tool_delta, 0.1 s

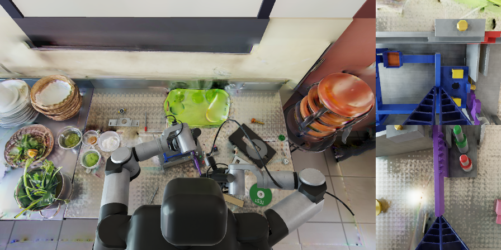R 95 1124 211, -43 87 24, 88 35 32, 0. L -21 1122 377, -9 97 23, 94 1 34, 7. Camera 1171, 2 91 41, 100 -2 0

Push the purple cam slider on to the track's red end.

R508499502500501500500 L500500500500500500493
